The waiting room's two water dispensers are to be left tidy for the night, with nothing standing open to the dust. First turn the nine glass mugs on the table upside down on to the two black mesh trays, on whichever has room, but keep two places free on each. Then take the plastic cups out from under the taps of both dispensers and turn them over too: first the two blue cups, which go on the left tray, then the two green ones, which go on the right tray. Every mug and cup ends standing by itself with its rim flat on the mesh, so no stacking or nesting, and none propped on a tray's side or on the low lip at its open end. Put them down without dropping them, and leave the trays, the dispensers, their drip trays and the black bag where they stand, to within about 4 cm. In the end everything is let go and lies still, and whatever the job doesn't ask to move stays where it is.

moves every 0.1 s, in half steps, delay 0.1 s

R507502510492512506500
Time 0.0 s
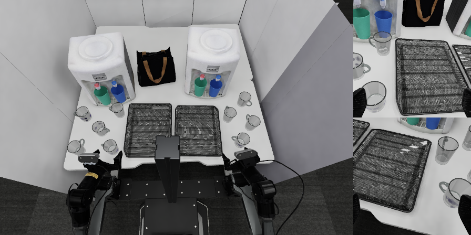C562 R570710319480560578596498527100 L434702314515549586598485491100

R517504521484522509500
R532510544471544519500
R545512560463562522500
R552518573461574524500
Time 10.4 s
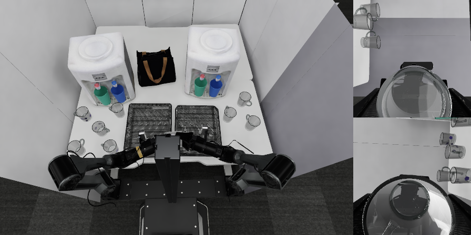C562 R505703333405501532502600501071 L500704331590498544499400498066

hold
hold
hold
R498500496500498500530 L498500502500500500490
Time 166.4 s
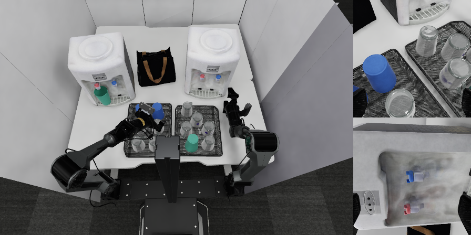C562 R574715401493511599501599489099 L477716367544563564584497446099

L346488578535446482500
L350500582531446488500
L349510584526448491500
L350530582520450497500
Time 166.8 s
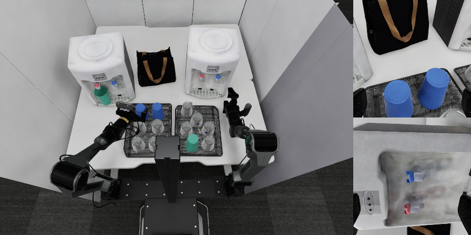C562 R574715401493511599501599489099 L452716380525547585596496473099

L350540580518452499500
L350550572514454501500
L348554566514456503500
L347556558512458505500
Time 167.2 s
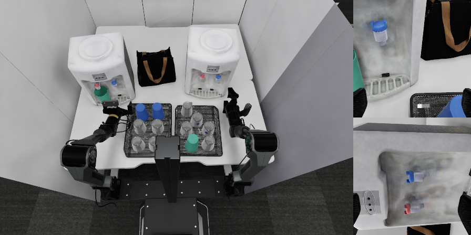C562 R574715401493511599501599489099 L427726392501541591600497500099

L347556554512460505500
L369550547512468505500
L390544542510474505500
L428526538508484504500
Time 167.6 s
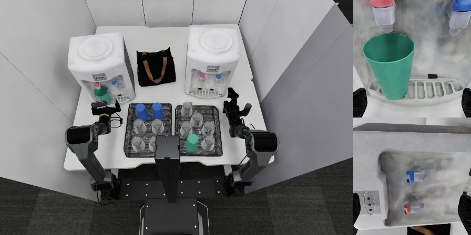C562 R574715401493511599501599489099 L404738399482538590598499521099

L456514540508490502500
L478498529506494502500
L489490519506496502500
L493488510
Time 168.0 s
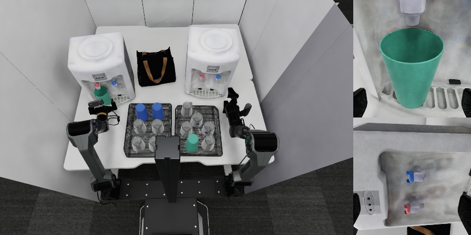C562 R574715401493511599501599489099 L397743404476537590597499526099

L496488508
L496488508
L496488508
L496490506
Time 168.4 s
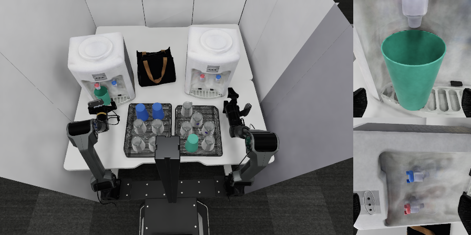C562 R574715401493511599501599489099 L396743404476537590596500526099

L498492504
L500496502
hold
hold
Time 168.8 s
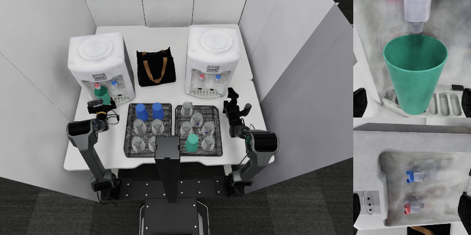C562 R574715401493511599501599489099 L396742405475535590596500527099

hold
L497504514500502500487
L495510528500502500487
L490520546500500500493
L487530555
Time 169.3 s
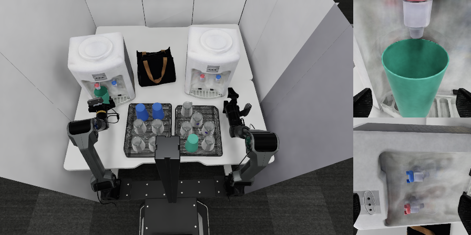C562 R574715401493511599501599489099 L395742408475533591596500527087

L487532553
L488532545
L490526532494502498500
L493522520
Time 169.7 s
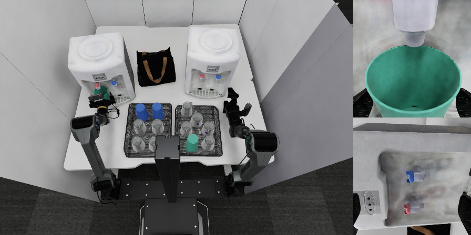C562 R574715401493511599501599489099 L393745416475532591596500527087

L498518508
L500514500
L502512498
L502510498
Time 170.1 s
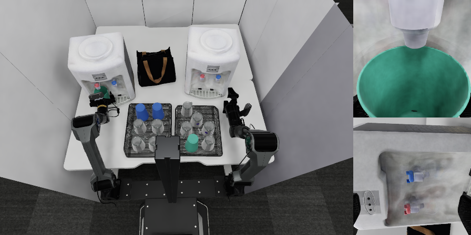C562 R574715401493511599501599489099 L392746419475533591596500527087

L502510498
L502510498
L502508498
L500506498
hold
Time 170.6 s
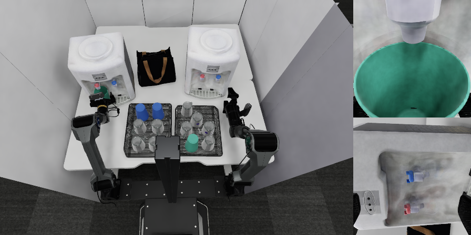C562 R574715401493511599501599489099 L393747419476535591597500526087

hold
hold
hold
R492500494500498500495 L500500500500500500460
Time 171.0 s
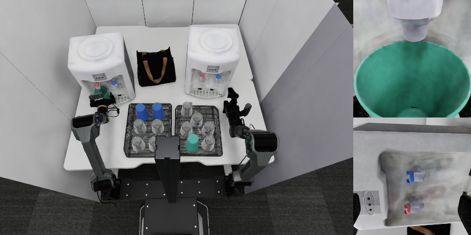C562 R574715401493511599501599489099 L392748418476535591597500526087

R483498487500496500495 L500500500500500500460
R467496476500490500500 L500500500500500500460
R456492468502486500500 L500500500500500500460
R448490463502482500500 L502494492500500500460
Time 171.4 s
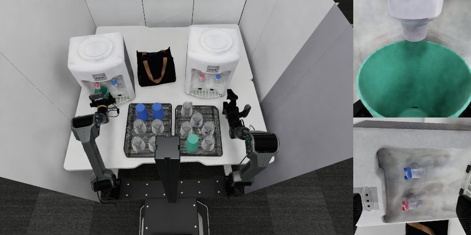C562 R573716400492513599501599487095 L392748418476535590597499526071

R444490463502482500500 L505486482500500500460
R442488463502480500500 L512486455
R442488465504480500500 L520486431
R442488465504480502500 L537476406504500498490
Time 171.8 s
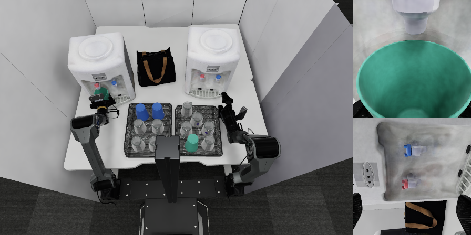C562 R565715393482513597502599487095 L393747414476537590596499526071

R440490465504480502500 L550466390508502494490
R440488467504480502500 L580436394519506479490
R440488467504478502500 L607408407528512465490
R440486469504478502500 L628390422535518452490
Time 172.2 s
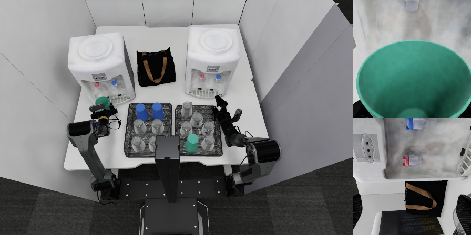C562 R556714388471512595503599488095 L402743397479537591596492526071

R438486469504478502500 L638386429537522444490
R437486471506478502500 L643396437533526434490
R437486471506478502500 L645404443528530427490
R437486473506476502500 L648416460520534423490
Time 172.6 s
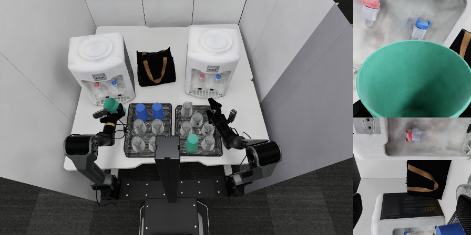C562 R547714384462511592504599489095 L420729387495526596592463514071

R437486473506476502500 L652424470516538421490
R437484475506476502500 L655434482508540420490
R435484475506478502500 L659440490502542420490
R435484479506478504500 L662442500496542422490
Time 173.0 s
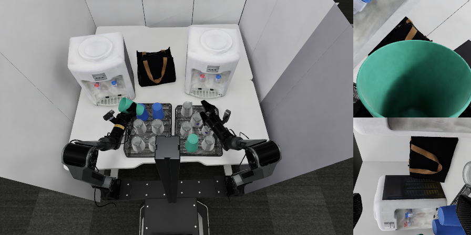C562 R537712379449509586505600492095 L448718382526514596564424494071

R435482481506478504500 L668446507492544423490
R435480485506478504500 L672462505484544429490
R433482485506478504500 L676472503479544433490
R439484487506482504500 L654480498479540445490
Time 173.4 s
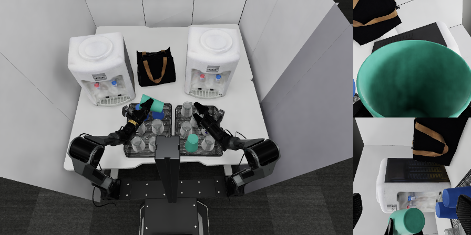C562 R527711376440507579504600495095 L475711383550505586525404491071

R446486489506484504500 L632486497480534453490
R460486494504488502500 L594488495488524467490
R470488496504492502500 L570490494491518476490
R480490499502494502500 L540488494499510486490
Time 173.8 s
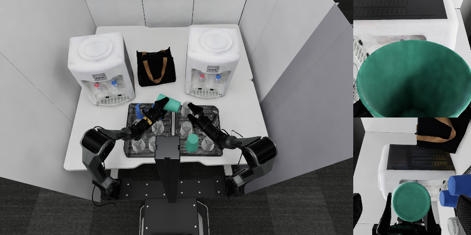C562 R520709374434505575503600497095 L495712384564502577501400502071

R486494501 L522486493502506492490
R490494501 L512484495506504496490
R492496504 L508484494506502496490
R492496504 L508484496506502496490
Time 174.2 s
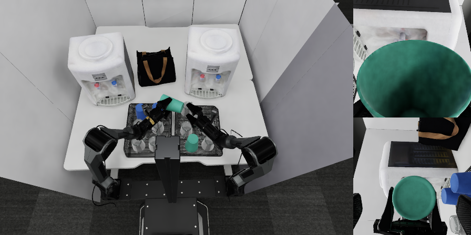C562 R519709374432504574503600497095 L498712384566502575498400504071

R492496504 L508486496506502496490
R494498502 L506488496
R496500500 L502492498
hold
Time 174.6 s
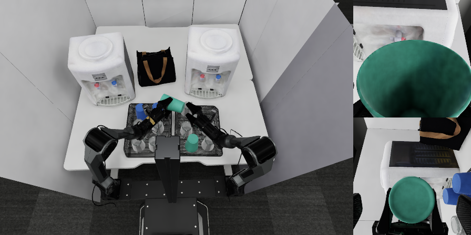C562 R519708374432503573502600498095 L499710383567499574497400502071

hold
hold
hold
R473500511500500500495
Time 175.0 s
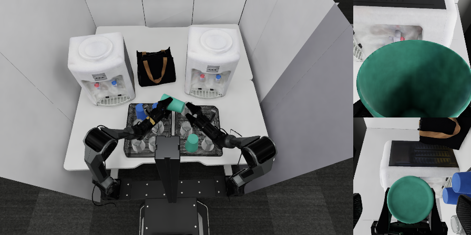C562 R518709374432504573503600497095 L499710383567499574497400502071

R447500521500500500495
R441500525502502500490
R453500526502504498490
R473502519502504498490
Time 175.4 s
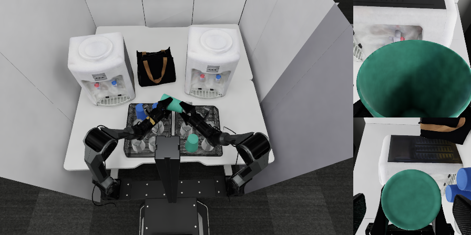C562 R510709376431503572502600497085 L499710383567499574497400501071

R487502513500504498490
R498500508500502498490
R502500504500502498490
R504500504502502498490
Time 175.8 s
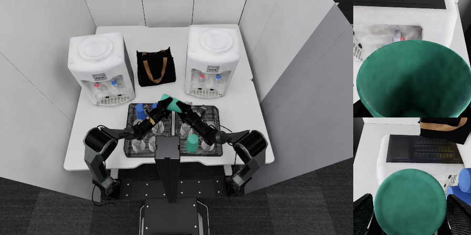C562 R507709378431504572503600497072 L499710383567499574497400501071

R504498504502504500490
R504498504502502500490
R504498502502502500490
R504498502502502500495
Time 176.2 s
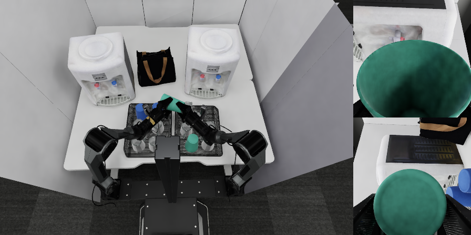C562 R507709378431504572503600497061 L499710383567499574497400501071

R502500502500502500495
R502500502500502500495
R502500502500502500505
R502500502500500500490 L500500500500500500530
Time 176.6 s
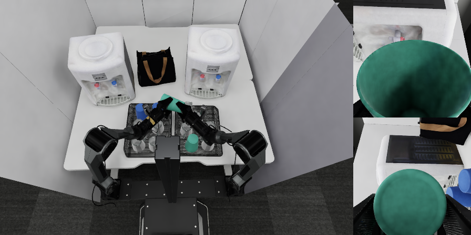C562 R507709378431504573503600497061 L499710383567499574497400501071

L500500500500500500530
L500502500498500500525
L500500500498500500506
hold
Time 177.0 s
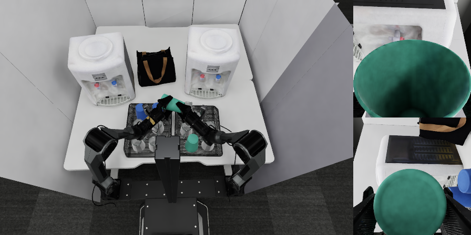C562 R507709378431504573504600497061 L499710383567499574497400501099

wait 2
R509492514505504486490 L494502494
R518488531509508472490 L489504487
R541480554517514445490 L477506481
R558472571520516425490 L463510476498498502500
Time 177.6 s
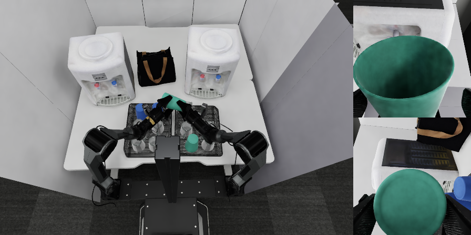C562 R509709381434509575513599500061 L499709382567498574496400501099

R576474574517514411490 L455512480498496502500
R585480570511512404490 L451510485498494502500
R593492557501506402490 L450512495498492502500
R598498547495500400490 L450512503498492504500
